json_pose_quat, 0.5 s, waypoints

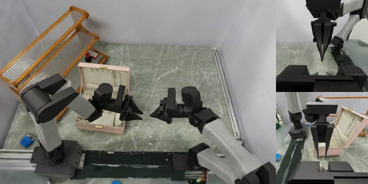R 163 -99 150, 14 91 -38, 99 -16 -2, 0. L 169 -45 133, -15 -98 -16, -99 15 2, 24. Camera -183 -2 922, 52 -3 -85, 1 -100 4
{"right": {"position": [0.163, -0.099, 0.150], "rotation": [0.365, -0.636, -0.536, -0.418], "gripper": 0.000}, "left": {"position": [0.169, -0.045, 0.133], "rotation": [0.497, 0.502, -0.571, 0.417], "gripper": 0.024}}

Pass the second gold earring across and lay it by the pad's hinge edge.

{"right": {"position": [0.163, -0.100, 0.151], "rotation": [0.365, -0.634, -0.536, -0.420]}, "left": {"position": [0.166, -0.074, 0.138], "rotation": [0.498, 0.499, -0.571, 0.420], "gripper": 0.023}}
